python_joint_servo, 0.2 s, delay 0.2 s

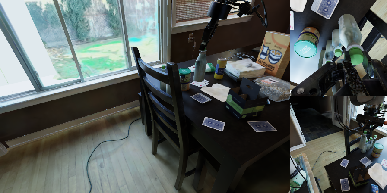R joints -19 -1 4 -121 16 129 -55, 572 -104 317, 21 17 -96, -52 85 4, 25. Camera 109 399 485, 77 -34 -54, -44 -89 -7
arm.servo_j([-0.324, -0.022, 0.068, -2.112, 0.286, 2.245, -0.959])
arm.gripper.move(0.025)

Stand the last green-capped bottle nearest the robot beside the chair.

arm.servo_j([-0.278, 0.057, 0.107, -2.177, 0.189, 2.471, -0.669])
arm.gripper.move(0.000)
